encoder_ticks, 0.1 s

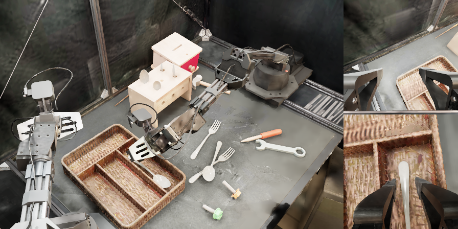R joints 2 62 -55 -40 81 109, 112 150 37, 62 10 -78, -9 -98 -20, 23. L joints 53 -52 56 10 36 -9, 229 330 220, 66 -38 -65, -50 -87 0, 60. Camera -464 611 917, 49 -53 -69, -74 -67 0
2071,2755,1419,1596,2966,3283,23,2655,1456,2685,2160,2458,1942,60

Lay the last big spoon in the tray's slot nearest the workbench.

2095,2697,1475,1597,2965,3269,22,2655,1456,2685,2160,2458,1942,60
